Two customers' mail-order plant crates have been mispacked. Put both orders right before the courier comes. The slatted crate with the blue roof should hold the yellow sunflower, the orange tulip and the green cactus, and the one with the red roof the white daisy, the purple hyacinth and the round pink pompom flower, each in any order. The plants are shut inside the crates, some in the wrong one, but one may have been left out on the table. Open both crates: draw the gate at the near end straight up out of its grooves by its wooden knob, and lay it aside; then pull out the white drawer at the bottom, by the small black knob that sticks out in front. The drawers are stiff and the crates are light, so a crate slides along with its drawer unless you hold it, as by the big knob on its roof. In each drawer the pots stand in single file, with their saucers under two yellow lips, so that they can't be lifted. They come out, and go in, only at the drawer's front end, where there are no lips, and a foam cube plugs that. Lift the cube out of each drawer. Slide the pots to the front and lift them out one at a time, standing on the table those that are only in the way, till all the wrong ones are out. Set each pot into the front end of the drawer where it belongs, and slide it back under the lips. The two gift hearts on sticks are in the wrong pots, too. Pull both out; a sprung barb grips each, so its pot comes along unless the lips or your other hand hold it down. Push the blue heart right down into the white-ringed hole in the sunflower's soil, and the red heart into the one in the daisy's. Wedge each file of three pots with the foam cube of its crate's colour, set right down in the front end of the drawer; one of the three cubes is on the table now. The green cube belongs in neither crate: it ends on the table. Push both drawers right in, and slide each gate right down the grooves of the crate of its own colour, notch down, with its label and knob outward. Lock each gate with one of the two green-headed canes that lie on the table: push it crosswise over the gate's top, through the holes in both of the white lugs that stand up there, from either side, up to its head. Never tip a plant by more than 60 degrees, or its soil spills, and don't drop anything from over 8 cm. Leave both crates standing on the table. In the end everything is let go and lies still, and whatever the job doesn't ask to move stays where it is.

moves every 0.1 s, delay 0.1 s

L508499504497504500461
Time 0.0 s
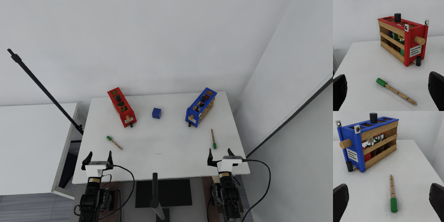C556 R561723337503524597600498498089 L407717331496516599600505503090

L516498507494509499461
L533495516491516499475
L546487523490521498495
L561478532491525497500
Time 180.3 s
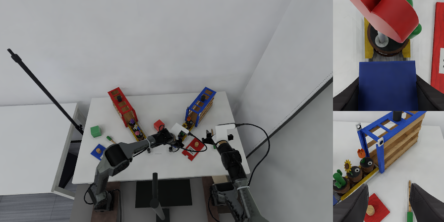C556 R550705354490556582599500512045 L504748362525592531580498440045

L505505507
L502505503501500499500
L501504499503501498500
L500503497507501494500
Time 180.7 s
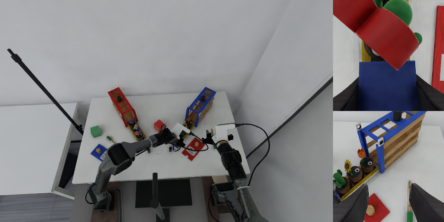C556 R550705354490556582599500512045 L505750363525592531580498440045

L498503496510501492500
L498502496510501493500
L499502496508502494500
L499501497505502497500
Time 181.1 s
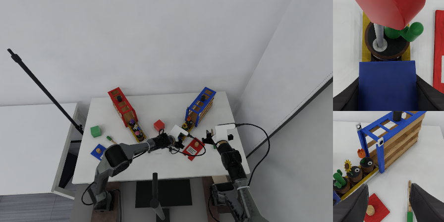C556 R550705354490556582599500512045 L505751362531586539581497441045

L499501497503502499500
L499500497
L499500497
L499500497
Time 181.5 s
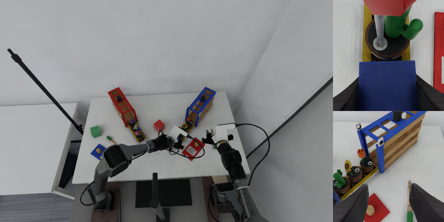C556 R550705354490556582599500512045 L505751362533585542581497441045

L499501497
L499501498
hold
hold
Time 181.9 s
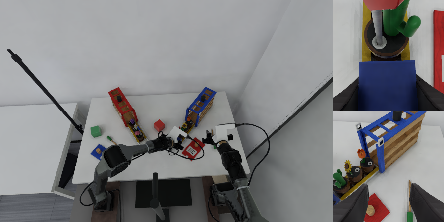C556 R550705354490556582599500512045 L505751362534584542580498440045

hold
R500500500500500500525 L500500499500500500525
R500500500500500500525 L500500499500500500525
R500500500500500500514 L501499500500500500514
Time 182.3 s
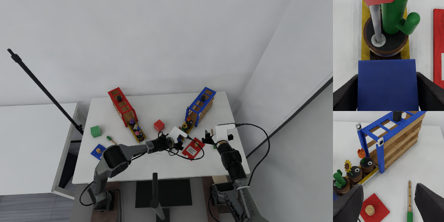C556 R550705354490556582599500512062 L505751361533585542580498440063

L501498502
L501498502
L501498502
L501498502
L497490498
L494482493
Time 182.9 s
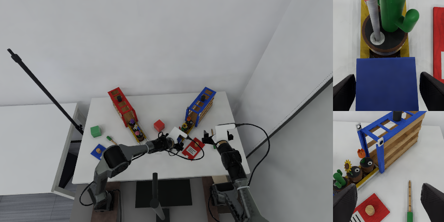C556 R550705354490556582599500512070 L505751361533585542579499439070

L483468490501498499500
L472461487501497499500
R492500507498497500500 L454459491503493500500
R485499514496494499500 L442459496504490500500
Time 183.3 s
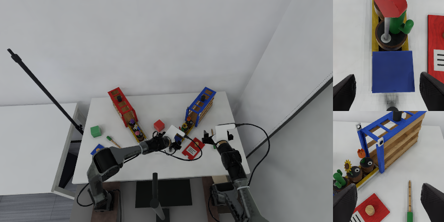C556 R550705355490556582599500512070 L499739359534583545580499440070

R471501526494490499500 L431464499506487500500
R461503534492486498500 L426468501507486500500
R449509540490484497500 L423474502507486500500
R441513544490482497500 L422479502507486500500
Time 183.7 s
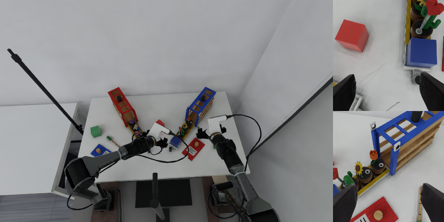C556 R540706363483564575597499524070 L478724356530578555587501451070

R435519541490482497500 L420484503506486501500
R433523537491481497500 L420488503505486501500
R432529530491483497500 L420492502504486502500
R432531525492483497500 L421494500503487502500
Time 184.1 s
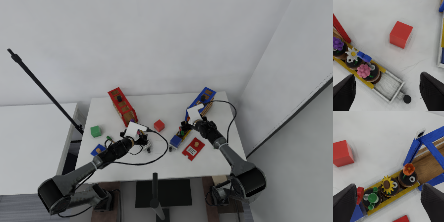C556 R519716376472575560590498544070 L452713356523571567594501467070

R434534518493484497500 L424494497504487501500
R435534512494485497500 L426493495506487501500
R444529506495487498500 L438494494507489501500
R452523502496489499500 L449494494508490502500
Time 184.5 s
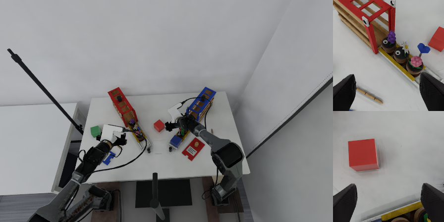C556 R497732382468583546580498559070 L425707352510564576599503484070

R466512499498492500500 L467496498507493501500
R476502497499494501500 L478498501505495501500
R487491497500497502500 L489502506502497500500
R493484497501498502500 L497505509
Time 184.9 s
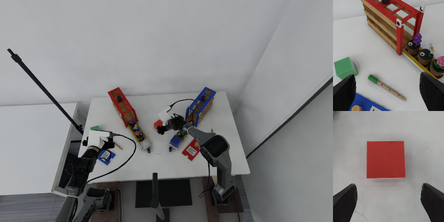C556 R487743383467586539575499566070 L412703347502557582599508492070

R497480496502499503500 L500507510
R498480495502499503500 L501508510
R498480495 L502508510
R499481495 L502508511
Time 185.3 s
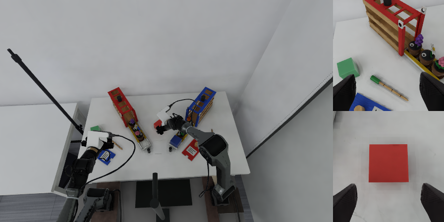C556 R485743383466586539574499567070 L412702347502556583599508492070

R499483495 L501506509
R500488495 L500506507
R501495496 L501505504
R501500497 L500503502
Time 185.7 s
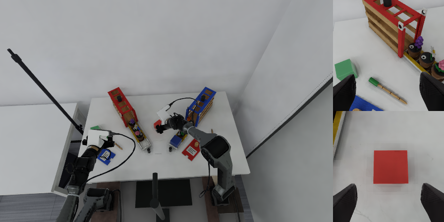C556 R485739383464584540574500567070 L412703349502556583600506493070

R501501498 L500501500
hold
hold
hold
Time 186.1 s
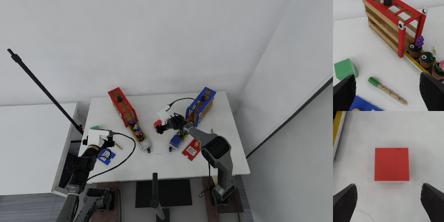C556 R485739382464584540574500567070 L412704350502557582600506493070

hold
R498506507
R496512513500501500500
R491523519
R486531523
R487530522
R488524519
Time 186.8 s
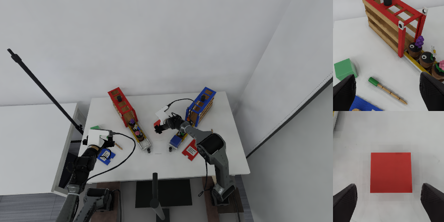C556 R483746386465585538574500567070 L412704350502557582600506493070

R489517515
R490513513
R492507510
R495502508
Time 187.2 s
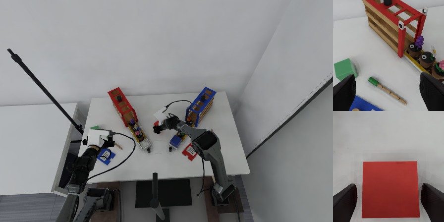C556 R480753389465586538574501567070 L412704350502557582600506493070

R496498506
R497497506
R497497506
R497497506
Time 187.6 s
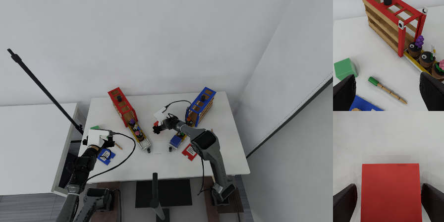C556 R479754389465585538574500567070 L412704349502557582600506493070

R498498504
R499499503
hold
hold
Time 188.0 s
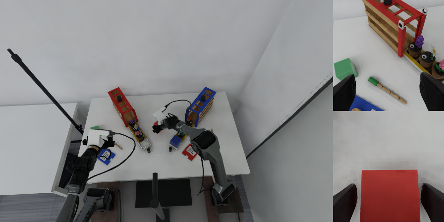C556 R479753390464585540574500567070 L412704349502557582600506493070

hold
hold
R500499500500500500474
R500500500500500500474
R500500500500500500486
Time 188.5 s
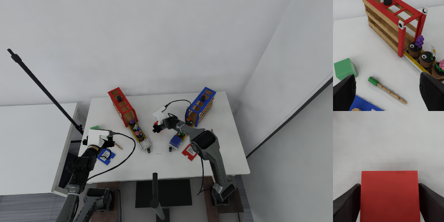C556 R479753390464584540574500567053 L412704349502557582600506493070

hold
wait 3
R500491500501500501500
R501482500503500502500
R499470497504500503500
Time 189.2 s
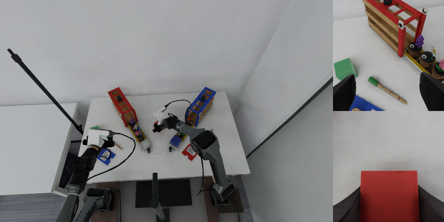C556 R479753391464584540574500567046 L412704349502557582600506493070

R498460493505500504500
R490461473501500503500
R482468452495500501500
R481473435492501499500
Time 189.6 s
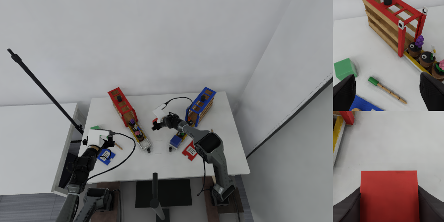C556 R476741388460581543575501566046 L412704349502557582600506493070

R484475428490502497500
R493474427492505496500
R499473428493507495500
R488489447495509495500
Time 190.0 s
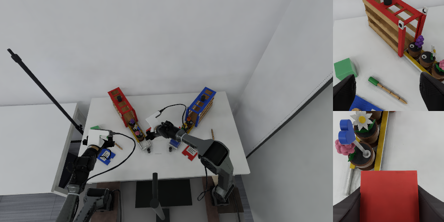C556 R470731364461585537576506565046 L412704349502557582600506493070

R473505467496509495500
R469522489497507494500
R472533503498505494500
R486539510498503492500
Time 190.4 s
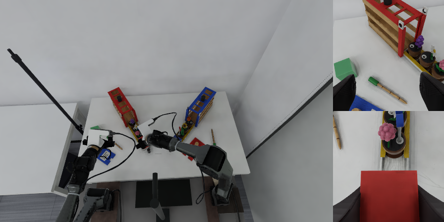C556 R461730352466587536581508558046 L412704349502557582600506493070

R494538512498503491500
R500532511499502492500
R504526510500501493500
R507516507500501494500
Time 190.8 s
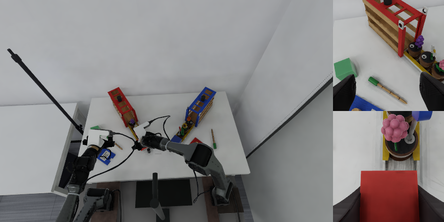C556 R456741354471590533583506555046 L412704349502557582600506493070

R506508507501500495500
R506503507502500496500
R507502506502500496500
R509503505502500496500
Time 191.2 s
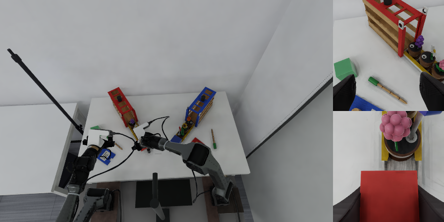C556 R456744354473590533583505555046 L412704349502557582600506493070

R509503505502500496500
R508503504501501496500
R507503502500501497500
R505503500
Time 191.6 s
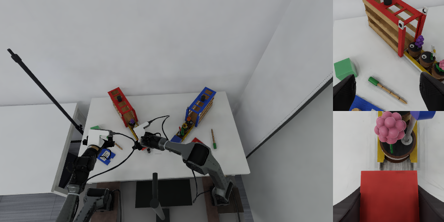C556 R457744356474590534583503555046 L412704349502557582600506493070

R502501500
hold
hold
hold
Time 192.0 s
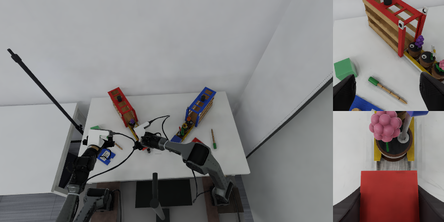C556 R458744356476591534584502555046 L412704349502557582600506493070

hold
R500503504
R500506508500502500500
R499507511
R498506513500502500500
R496501509
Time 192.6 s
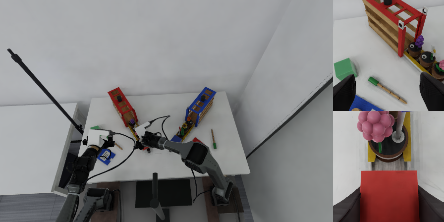C556 R458747358478591534585501553046 L412704349502557582600506493070

R497498506
R497500502
R497504502
R496505503500500500500
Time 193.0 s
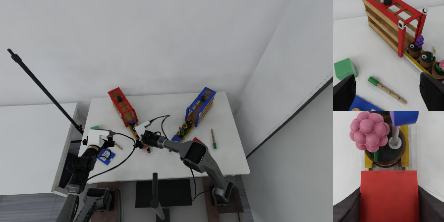C556 R458748359478591534585501552046 L412704349502557582600506493070

R495506505
R494505507
R494504507
R495504504502500502500
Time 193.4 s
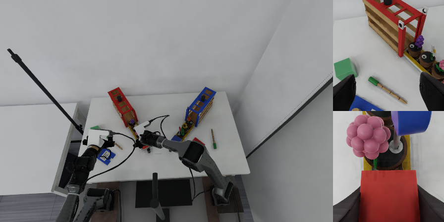C556 R457750361479591534585500552045 L412704349502557582600506493070

R496504500503499502500
R498504497507499504500
R499504495510498506500
R500503494509498506500
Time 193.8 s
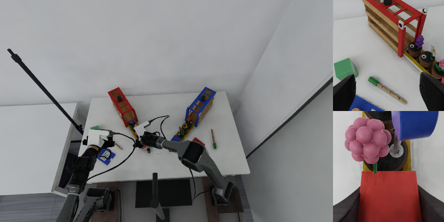C556 R456751362476589539585500553045 L412704349502557582600506493070

R500503493507498504500
R500502494504498502500
R500501494
R500501495
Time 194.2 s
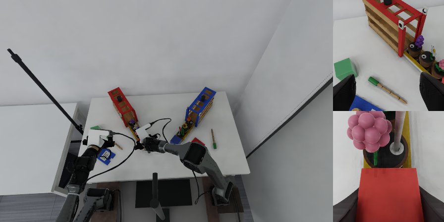C556 R456751362471584545585500553045 L412704349502557582600506493070

R500501495
R500500495
R500500495
R500500495
